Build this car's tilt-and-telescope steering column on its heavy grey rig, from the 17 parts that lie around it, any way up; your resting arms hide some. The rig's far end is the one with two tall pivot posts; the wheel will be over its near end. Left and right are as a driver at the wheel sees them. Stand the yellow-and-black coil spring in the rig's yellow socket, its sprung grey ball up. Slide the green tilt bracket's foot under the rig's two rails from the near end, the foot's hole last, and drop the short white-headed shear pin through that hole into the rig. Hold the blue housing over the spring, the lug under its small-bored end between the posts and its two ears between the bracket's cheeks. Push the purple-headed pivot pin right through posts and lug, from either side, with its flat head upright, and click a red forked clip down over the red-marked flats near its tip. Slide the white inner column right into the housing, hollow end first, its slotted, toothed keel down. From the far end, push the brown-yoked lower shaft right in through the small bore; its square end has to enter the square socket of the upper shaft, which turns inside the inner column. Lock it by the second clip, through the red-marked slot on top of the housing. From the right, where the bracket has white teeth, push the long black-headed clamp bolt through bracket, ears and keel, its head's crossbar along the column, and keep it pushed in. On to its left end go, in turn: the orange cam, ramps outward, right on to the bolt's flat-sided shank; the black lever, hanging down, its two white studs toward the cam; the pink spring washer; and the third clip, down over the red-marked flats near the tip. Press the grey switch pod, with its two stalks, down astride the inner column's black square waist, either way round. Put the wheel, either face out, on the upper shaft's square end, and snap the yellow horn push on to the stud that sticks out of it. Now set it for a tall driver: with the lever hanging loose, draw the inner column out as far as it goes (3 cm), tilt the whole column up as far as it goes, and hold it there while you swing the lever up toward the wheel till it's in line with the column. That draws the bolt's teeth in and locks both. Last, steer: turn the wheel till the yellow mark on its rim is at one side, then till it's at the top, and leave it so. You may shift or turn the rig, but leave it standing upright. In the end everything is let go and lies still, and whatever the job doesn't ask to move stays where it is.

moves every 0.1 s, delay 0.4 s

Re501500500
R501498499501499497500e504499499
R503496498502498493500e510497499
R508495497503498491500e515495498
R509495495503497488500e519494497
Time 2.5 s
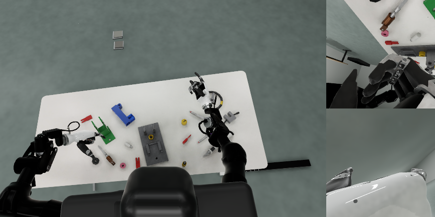C565 R533743400452434558528551581096e569727293 L417763314571557459533525591093e371698250

R510494493504496484500e523492495
R513492491505495482500e526490493
R516491489506495480500e528488492
R518492486507496478500e530485490
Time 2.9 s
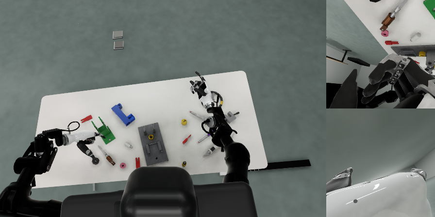C565 R534741399441439553531544585096e574725292 L417763314571557459533525591093e371698250

R520492484508496475500e531483488
R520493481509495473500e531481485
R523493480509495472500e531479483
R524494477510495470500e531476480
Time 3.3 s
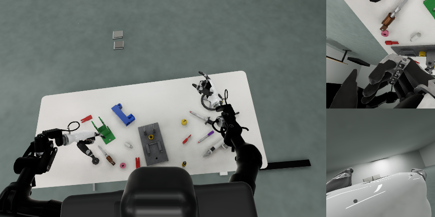C565 R538737394421456543534526590096e585720289 L417763314571557459533525591093e371698250

R526493476511496468500e530474478
R527494474511496468500e528472476
R527493473511495468500e525470474
R527494472512494467500e522469473
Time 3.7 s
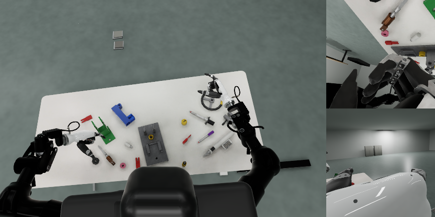C565 R545735385406488531531499595096e597712282 L417763314571557459533525591093e371698250

R526492471512494467500e519469472
R524492470512494468500e516468471
R523492471512494469500e512468471
R521493471511493470500e508469472
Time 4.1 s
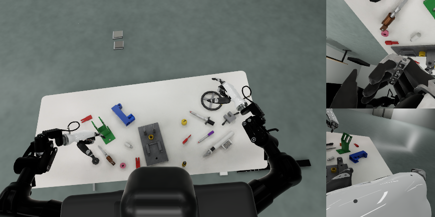C565 R555733373408530524515471594096e607700272 L417763314571557459533525591093e371698250

R518493471511493471500e505470473
R516493473510493473500e503471474
R513493474509492475500e500473476
R511493476508492477500e498476478
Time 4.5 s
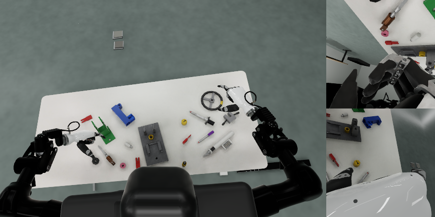C565 R563731361428566524487454588096e611688261 L417763314571557459533525591093e371698250

R508493478507493479500e497479479
R506494481506493482500e496482482
R504495484505494486500e496485485
R503496487504495489500e496487488
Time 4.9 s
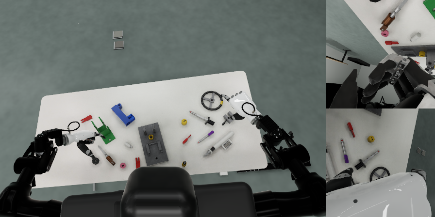C565 R568729349454585526459453579096e612677251 L417763314571557459533525591093e371698250

R502499490503497491500e496490492
R502500494501498495500e498494495
R501500497e499498498
hold
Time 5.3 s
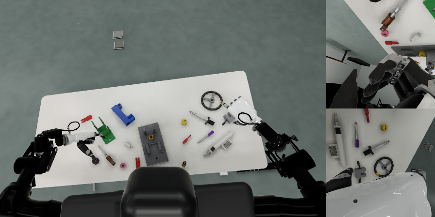C565 R569727343471591530442459571096e611671245 L417763314571557459533525591093e371698250

hold
hold
hold
L501499501e500500500
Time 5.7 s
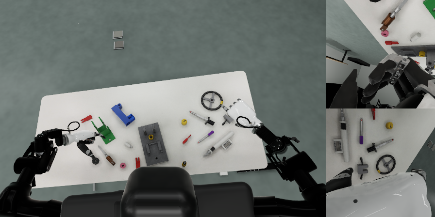C565 R569727341474592530439461569096e610669244 L417763314571557459533525591093e371698250

L505496503501500498500e500501500
L511492506502499495500e500501501
L517489508503498492500e500502501
L521485510504498490500e500503502
L524481512504498488500e501504503
L527477514505497486500e501505503
L529473516505496484500e501505503
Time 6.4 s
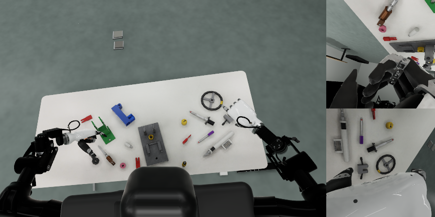C565 R569727341474592530439461569096e610669244 L421759317576553462533520592093e371698250

L528469517504495483500e501506503
L527464518504494482500e501507503
L526462518503493480500e501507503
L523460519502492478500e502507504
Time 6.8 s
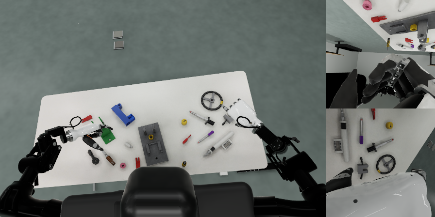C565 R569727341474592530439461569096e610669244 L432749323587538469531507595093e371700251

L518457520501491477500e502508504
L514457520500491477500e502508504
L509459520498490476500e502508504
L504459520496490475500e502509504
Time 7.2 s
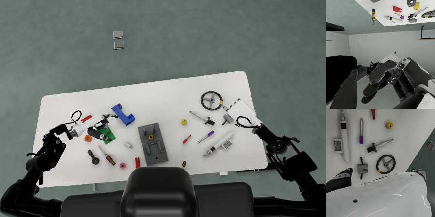C565 R569727341474592530439461569096e610669244 L441734330597515479521496598093e372702252

L499463520494490475500e502509503
L495468521492490475500e503510504
L491474521491490475500e503510503
L489480520489491476500e503509503
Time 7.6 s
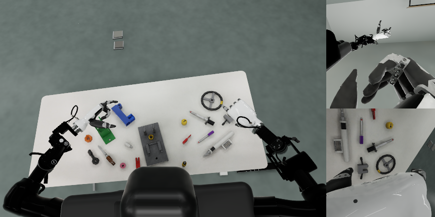C565 R569727341474592530439461569096e610669244 L445712340597474497501493600093e373705254

L488486519486492476500e503509503
L487492518485493476500e503509502
L488500517484495477500e503510503
L490505515484496478500e503510503
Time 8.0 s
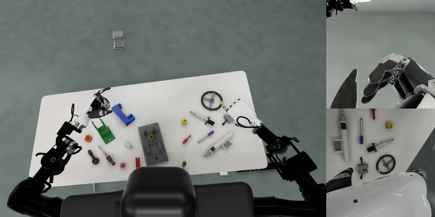C565 R569727341474592530439461569096e610669244 L441699350579442517486510599093e374709255

L493510513483497479500e503509502
L496514511482498480500e503509502
L499516509482499481500e503508502
L502518506483501482500e503508501
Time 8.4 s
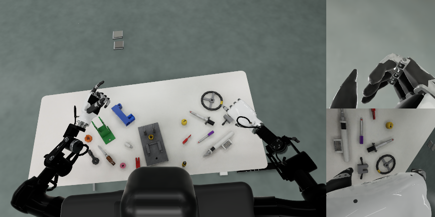C565 R569727341474592530439461569096e610669244 L435697358553425540485538591093e375712256

L505519504484502484500e503508501
L508520502484502485500e503507501
L510518500486502486500e503506501
L510515498488503488500e502506501
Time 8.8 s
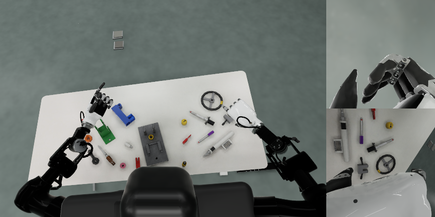C565 R569727341474592530439461569096e610669244 L433703362531427561498563577093e376716256

L510513498489503490500e502505500
L510513497490503492500e502505500
L509509497493503493500e502504500
L506507498495502495500e501502500
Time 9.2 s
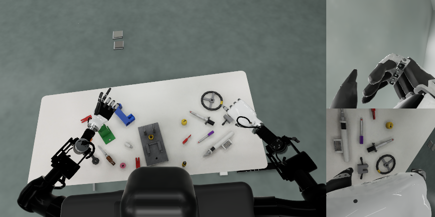C565 R569727341474592530439461569096e610669244 L436711363519436575514577562093e377718257

L504504499497501497500e501501500
L503502499e500501500
hold
hold
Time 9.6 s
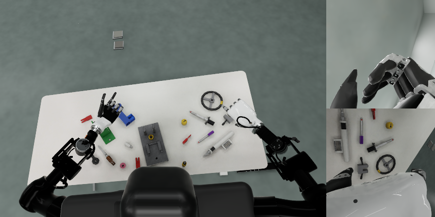C565 R569727341474592530439461569096e610669244 L439715362515444581524582552093e378719257

hold
hold
L501505500498501498500e500501500
L503517500493501493500e503506500
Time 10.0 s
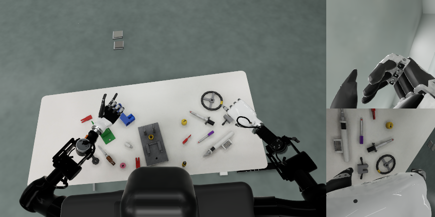C565 R569727341474592530439461569096e610669244 L439715361515444582525582551093e378720257

L507533500487501486500e506514500
L514548499481502480500e510521499
L519559495477503474500e514527498
L524566490474502469500e517531495
L529569485471501466500e521533493
L534568480470500463500e524534490
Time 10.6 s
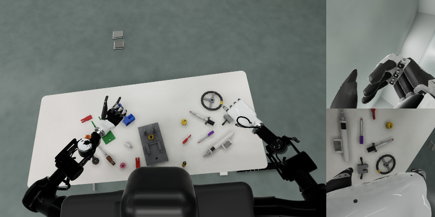C565 R569727341474592530439461569096e610669244 L442727361507458590542584536093e381725256

L536563477471498462500e526533487
L536557475472496462500e528531485
L535551474473495464500e528528483
L532544475475494467500e527524482
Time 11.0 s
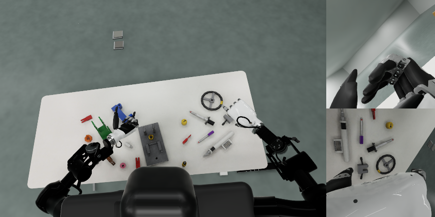C565 R569727341474592530439461569096e610669244 L454755355498498600579561503093e388737254

L528536477478493470500e525520483
L523528481481493475500e522515485
L517521486486494482500e517511489
L510511492492496490500e510506493
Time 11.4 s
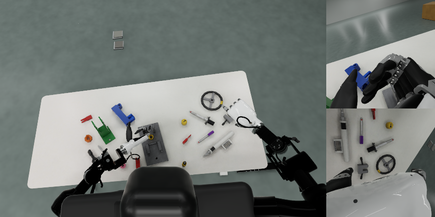C565 R569727341474592530439461569096e610669244 L467776345501538592599512494093e398748248

L503505497497498496500e504502497
hold
hold
hold
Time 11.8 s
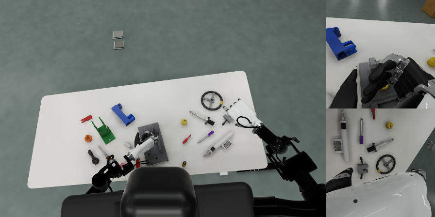C565 R569727341474592530439461569096e610669244 L475784339507556582599485503093e405752243

hold
L500502503500500500489
L501504506500500500489
L501503507
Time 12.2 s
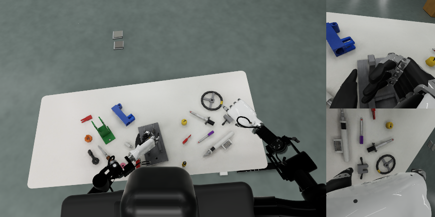C565 R569727341474592530439461569096e610669244 L475785339507556582599484503093e406753243

L502503507
L501503506
L501502505
L501501504
L501500504
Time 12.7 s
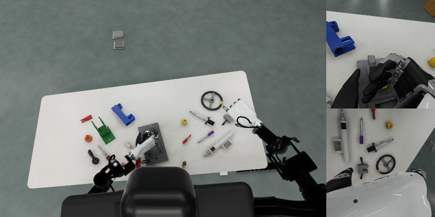C565 R569727341474592530439461569096e610669244 L475787341506557582599484504083e407753244

L501501504
L501501504
L501501504
L501501504
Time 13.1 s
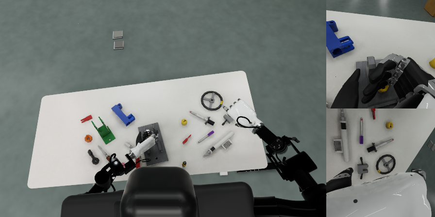C565 R569727341474592530439461569096e610669244 L475788342506557582599484504083e408753246

L501501504
L501501504
L501500503
L501500503e497497507
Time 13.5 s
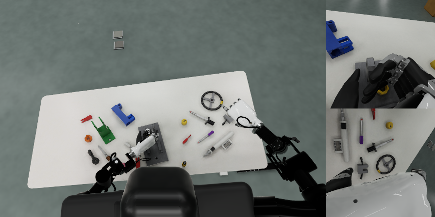C565 R569727341474592530439461569096e610669244 L475789344506557582599484504083e408753247

L501500503e497497507
L497500506
L498501505
L499501504
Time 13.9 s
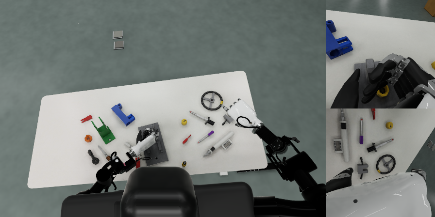C565 R569727341474592530439461569096e610669244 L476790344507557582598483503083e409753248

L501499503501501500488
L501499501501501500488
hold
hold
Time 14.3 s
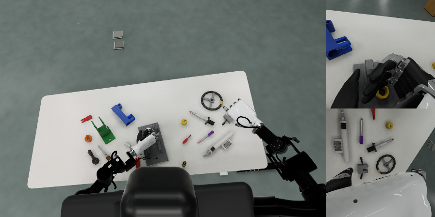C565 R569727341474592530439461569096e610669244 L475790346506557582599484504083e409753250

hold
hold
L500499501500500500460
L500499501500500500460
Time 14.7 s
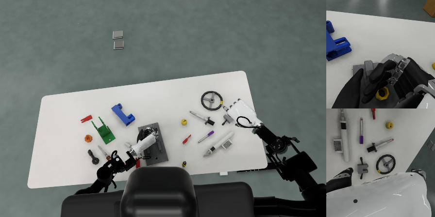C565 R569727341474592530439461569096e610669244 L475790346507556582599484503072e409753251

L500499500500500500460
L500500500500500500460
L500500500500500500460
hold
hold
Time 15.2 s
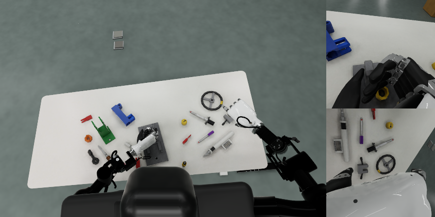C565 R569727341475592530439461569096e610669244 L475790346507556582599484503068e409753250

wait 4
L497500499500496500490
L495500497500493500490
L494500496500493500490
L495500495500494500490
L497500497500496500490
L498500497500496499490
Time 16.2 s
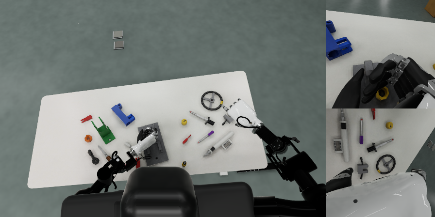C565 R569727341475592530439461569096e610669244 L475790346503556583598484507068e409753249

L497500497500496499490
L497500497500496499490e498500497
L497500497499496499490e498499498
L497500497500496500490
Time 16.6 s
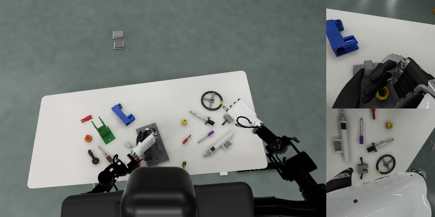C565 R569727341475592530439461569096e610669244 L473790345497556583598484514068e410754246

L497500496500496500490
L497500496500496499490
L498500497500497499490
L498500497500497499490
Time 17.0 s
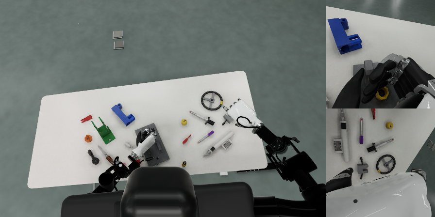C565 R569727341475592530439461569096e610669244 L472790344493556582597484519068e410754245

L498500497500497499490
L498500497500497499490e497499500
L498500496e496498501
L497499497500498500490
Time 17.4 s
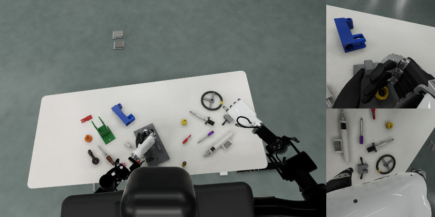C565 R569727341475592530439461569096e610669244 L470790343489556582596484524068e410755243

L497500498
hold
hold
hold
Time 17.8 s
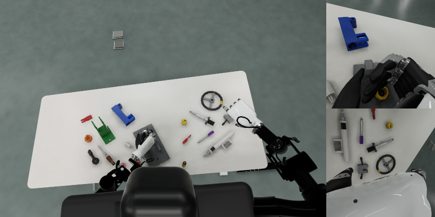C565 R569727341475592530439461569096e610669244 L469790342486556582595484527068e410755243

L500500499500500500524
L500500500500500500524
L500500500500500500516
hold
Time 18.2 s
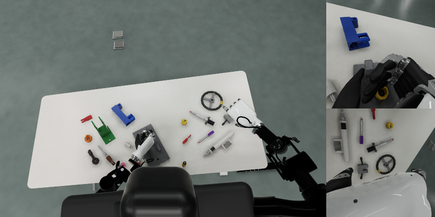C565 R569727341475592530439461569096e610669244 L469790342486556581595484527068e410755242

hold
hold
hold
L498487493
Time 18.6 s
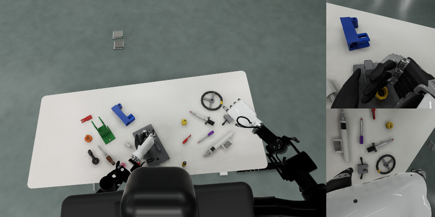C565 R569727341475592530439461569096e610669244 L469790342486556582595484527084e409755242

L496474486
L486465493
L478461503
L474459514
L473460520
L472460523
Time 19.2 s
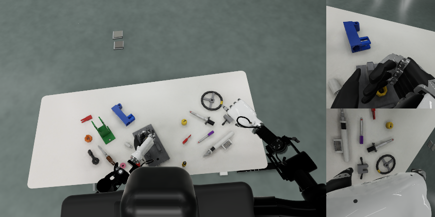C565 R569727341475592530439461569096e610669244 L467781339486557581595483528084e405753240

L473459524
L473459524
L473459524e494492514
L473460523e499495514
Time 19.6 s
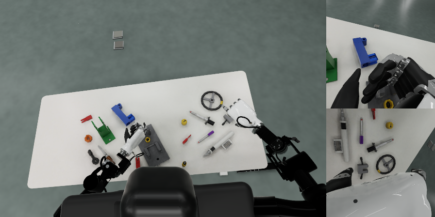C565 R569727341475592530439461569096e610669244 L456765346486557581594483528084e398748243

L477463521
L487477513
L495491505e501500505
Le504503500
